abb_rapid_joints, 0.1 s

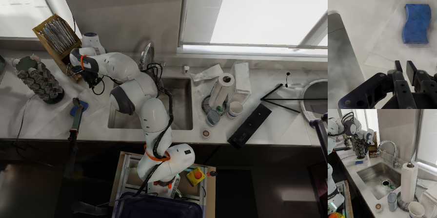R joints 32 40 17 -83 10 112 53, 417 536 164, -37 13 -92, 21 98 5, 15. Camera -188 -7 1278, 43 6 -90, 18 -98 2
MoveAbsJ [32.5,40.0,16.6,-83.1,9.9,112.3,53.1], vmax, fine, tool0;
g_MoveTo 15.1;

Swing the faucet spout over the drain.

MoveAbsJ [29.5,25.9,14.7,-98.1,7.1,118.0,48.8], vmax, fine, tool0;
g_MoveTo 0.4;
